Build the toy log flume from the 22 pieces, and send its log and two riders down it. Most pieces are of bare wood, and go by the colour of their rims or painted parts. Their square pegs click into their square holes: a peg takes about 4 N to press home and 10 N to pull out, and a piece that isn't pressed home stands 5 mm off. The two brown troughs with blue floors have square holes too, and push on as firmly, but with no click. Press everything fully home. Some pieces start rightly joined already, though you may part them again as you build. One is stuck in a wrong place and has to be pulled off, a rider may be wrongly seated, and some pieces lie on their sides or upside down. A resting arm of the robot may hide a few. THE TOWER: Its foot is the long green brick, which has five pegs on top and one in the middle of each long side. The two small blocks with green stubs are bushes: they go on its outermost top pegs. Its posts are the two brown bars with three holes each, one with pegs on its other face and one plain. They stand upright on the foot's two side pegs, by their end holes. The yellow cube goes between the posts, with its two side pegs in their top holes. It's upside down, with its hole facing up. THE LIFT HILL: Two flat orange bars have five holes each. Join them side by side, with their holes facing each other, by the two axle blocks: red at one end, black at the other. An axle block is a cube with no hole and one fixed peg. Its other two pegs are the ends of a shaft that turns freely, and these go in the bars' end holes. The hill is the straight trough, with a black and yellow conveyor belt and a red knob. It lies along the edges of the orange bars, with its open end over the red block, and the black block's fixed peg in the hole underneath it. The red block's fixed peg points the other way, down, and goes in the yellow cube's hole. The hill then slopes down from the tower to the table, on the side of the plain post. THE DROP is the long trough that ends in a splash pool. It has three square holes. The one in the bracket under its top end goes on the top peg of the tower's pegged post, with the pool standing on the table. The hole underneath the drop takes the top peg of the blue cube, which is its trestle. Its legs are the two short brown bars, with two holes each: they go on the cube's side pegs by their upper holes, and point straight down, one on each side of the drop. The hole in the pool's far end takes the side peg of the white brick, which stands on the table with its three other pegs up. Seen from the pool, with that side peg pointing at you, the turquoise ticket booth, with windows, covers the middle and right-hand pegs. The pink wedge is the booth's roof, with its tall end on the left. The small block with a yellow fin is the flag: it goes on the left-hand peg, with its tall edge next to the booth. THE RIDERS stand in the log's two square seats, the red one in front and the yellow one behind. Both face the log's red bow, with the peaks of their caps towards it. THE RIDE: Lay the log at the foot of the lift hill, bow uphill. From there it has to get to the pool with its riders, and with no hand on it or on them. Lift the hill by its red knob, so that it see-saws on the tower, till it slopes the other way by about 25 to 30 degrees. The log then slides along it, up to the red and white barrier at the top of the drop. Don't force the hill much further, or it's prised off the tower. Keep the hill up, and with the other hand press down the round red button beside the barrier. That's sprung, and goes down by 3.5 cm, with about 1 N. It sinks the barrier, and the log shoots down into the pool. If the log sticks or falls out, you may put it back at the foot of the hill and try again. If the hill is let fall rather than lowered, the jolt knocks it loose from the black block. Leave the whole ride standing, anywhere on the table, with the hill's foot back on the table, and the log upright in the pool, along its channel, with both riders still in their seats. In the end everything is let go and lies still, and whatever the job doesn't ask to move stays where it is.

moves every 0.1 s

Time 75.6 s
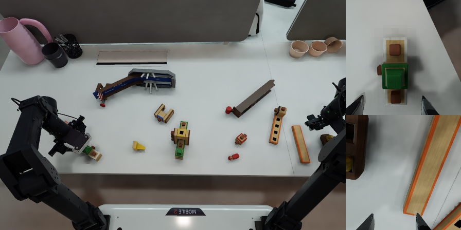C563 R630698334503600491404500473041 L404694321522597488449501414055

R466498505494489497500
R466497504494489496500
R466497503494489496500
R466497501494489496500
R467497500494489496500
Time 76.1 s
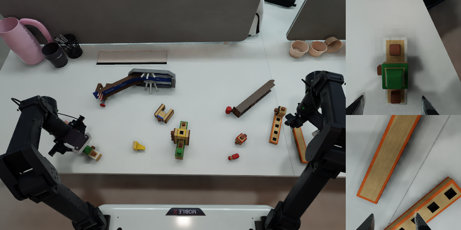C563 R613699337509598483411500454041 L404694321522597488449501414055

R467496499494488495500
R466496497494487495500
R466496496494487494500
R467496494495487494500
R467497493495487494500
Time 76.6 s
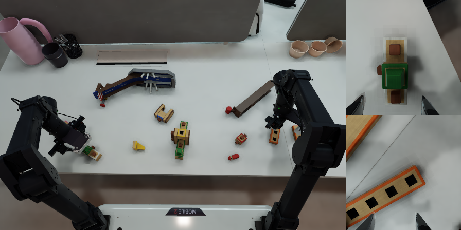C563 R595699336519595478424500435041 L404694321522597488449501414055

R468497492495487493500
R468497492495486493500
R468497490496485493500
R469497489496485492500
R470498488497485492500
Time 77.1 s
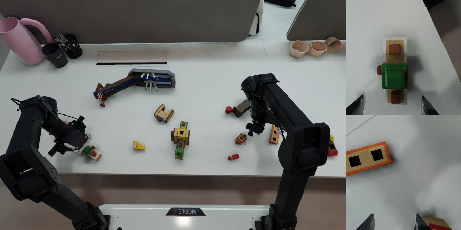C563 R579700332533592477443501418041 L404694321522597488449501414055

R470498487497484492500
R471498486497484491500
R471498485498483491500
R472498483498483491500
R473498483499483491500
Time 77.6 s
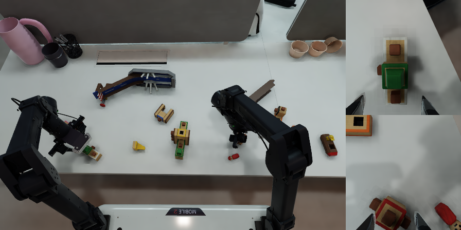C563 R563701324549586485468501405041 L404694321522597488449501414055

R474498482500482490500
R475498481500481490500
R476498481501481491500
R478498481501482491500
R484498486502486493500
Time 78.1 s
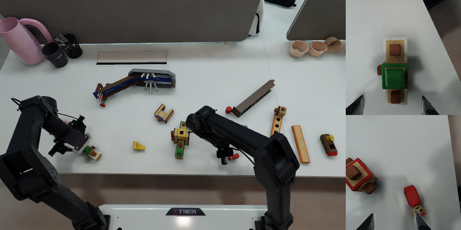C563 R550702315561579500499501400041 L404694321522597488449501414055

R489497490502489494500
R493497493502492495500
R494497494503492496500
R495497493502492496500
R494497494503492496500
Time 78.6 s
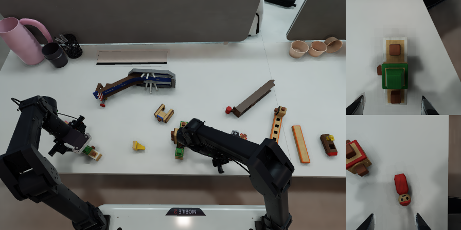C563 R546703310565576510513502401041 L404694321522597488449501414055

R494497494503492496500
R494498493503492496500
R495499493503492496500
R495499494503491496500
R498498498503494497500
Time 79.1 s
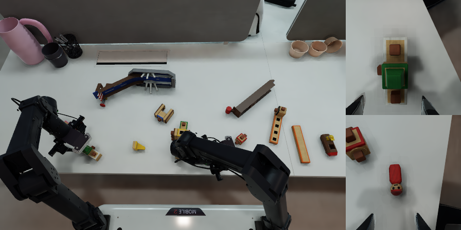C563 R543704306566572519526502403041 L404694321522597488449501414055

R500499499503495498500
R502501499502495498500
R502501499502495498500
R504501502502497498500
R505501504
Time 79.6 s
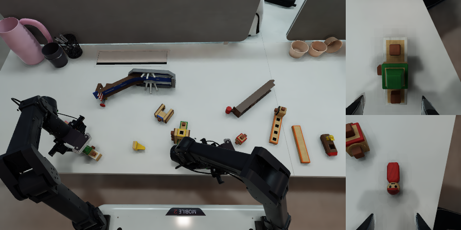C563 R544706305567571523530502405041 L404694321522597488449501414055

R506501505
R506501504
R505500504
R503498503
R502496503
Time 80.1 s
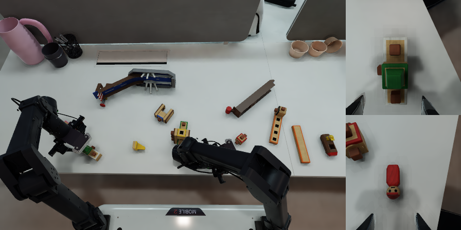C563 R545707305567571523530502405041 L404694321522597488449501414055

R502496503
R502496503
R502496503
R501497502
R501498501
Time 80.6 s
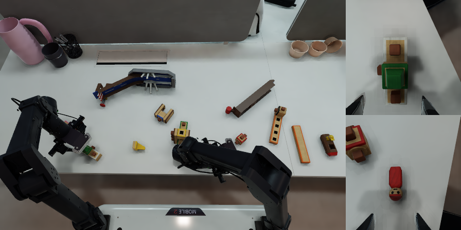C563 R545707306567570524531504405041 L404694321522597488449501414055

hold
hold
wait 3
R501502500
R503503501
R505506503
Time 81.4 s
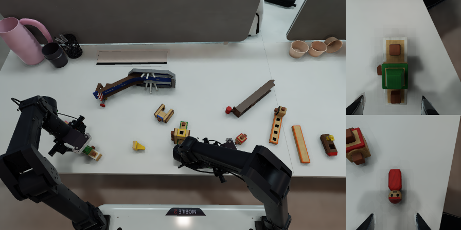C563 R546707306567570524531503405041 L404694321522597488449501414055

R507508504
R507510504
R507510504500501501500
R507510504
R506509504
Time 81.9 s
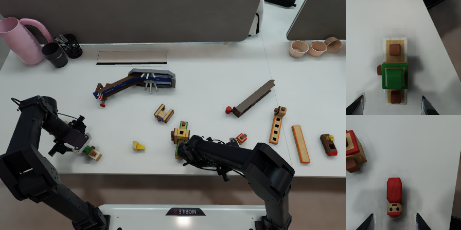C563 R550711308568570523529503404041 L404694321522597488449501414055

R504507503
R503506502
R504507502
R504507502
R502505502
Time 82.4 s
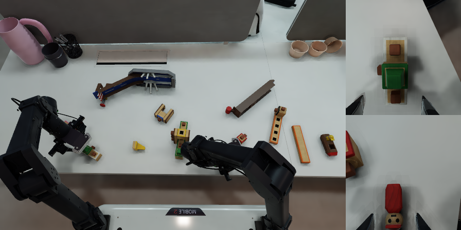C563 R552713309568570523530503404041 L404694321522597488449501414055

R502505502
R503505502
R502504501
R500502501
R499502501501499500460
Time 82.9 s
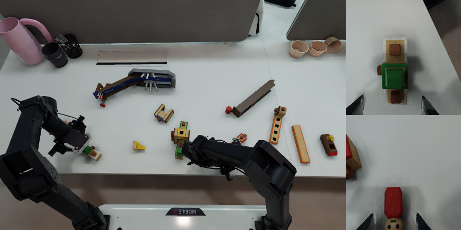C563 R553714309567570523530503405035 L404694321522597488449501414055

R499502501501499500460
R499501500501499500472
R499501500500500501484
R499501500500500501484
R499501500500500501484
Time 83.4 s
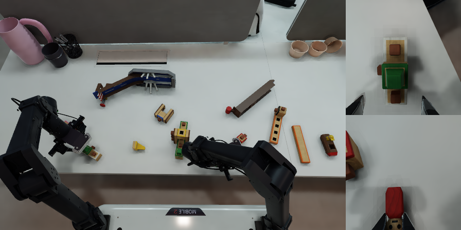C563 R553714309567570524531504405017 L404694321522597488449501414055

hold
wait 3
R500495499
R500489499
R504477500499502501490
R508469501498505501490
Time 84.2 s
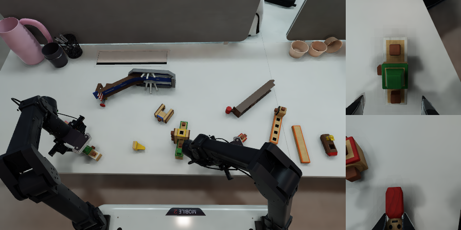C563 R553709310565572524529505404017 L404694321522597488449501414055

R515471503497511504490
R519477503495516507490
R521484502495518509490
R520487502496517509490
R519490502496517510490
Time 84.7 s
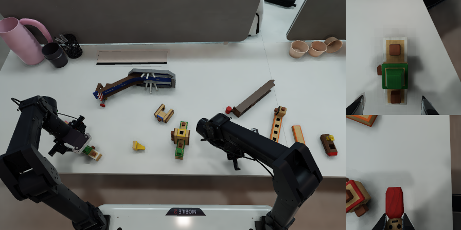C563 R560701312558581504502504400017 L404694321522597488449501414055

R519493503497517511490
R518496503498517511490
R517497504499517511490
R516499506500517512490
R516500507501517512490
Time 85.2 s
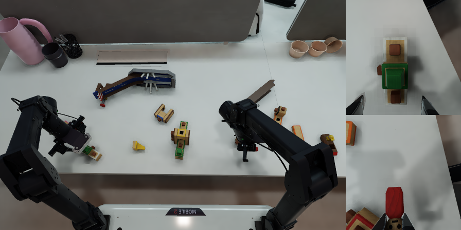C563 R569700315541591489473500404017 L404694321522597488449501414055

R517500508502517513490
R517500509503516513490
R518499510504516513490
R518499510504516512490
R519499511505516512490
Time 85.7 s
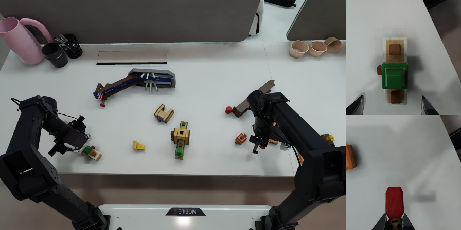C563 R577700319518597486447497415017 L404694321522597488449501414055

R520498511506516513490
R521497512507516513490
R522497512508516512490
R524496512509515511490
R527495512510515511490
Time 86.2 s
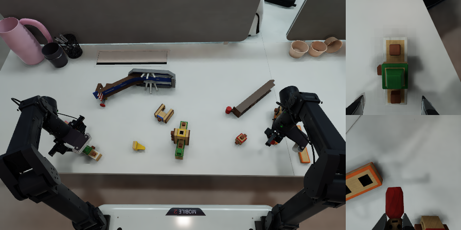C563 R587700325499600494429495430017 L404694321522597488449501414055

R529495511510515511490
R530494510511515510490
R531493509512514509490
R533492508513514509490
R533492506513513508490
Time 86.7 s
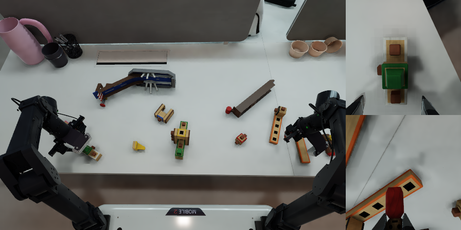C563 R605697329485598515413494451017 L404694321522597488449501414055

R533492505513513507490
R533492503513512506490
R534492502514512505490
R535491500514511504490
R535491499514510503490
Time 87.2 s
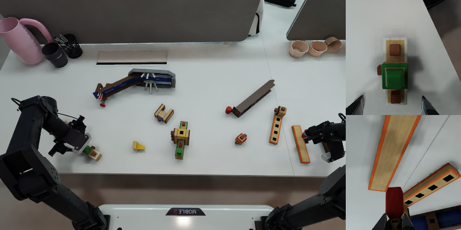C563 R622694329483591537405495470017 L404694321522597488449501414055

R534492497514510502490
R534493495514510502490
R532494494513509501490
R531496493513508500490
R523498494511506500490
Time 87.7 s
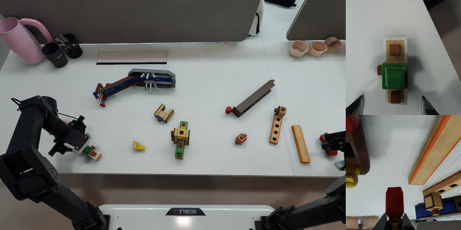C563 R637693325490583555401497485017 L404694321522597488449501414055

R519498496509504500490
R513498498507502500490
R512499498506502500490
R510500497506502500490
R511500497506502500490
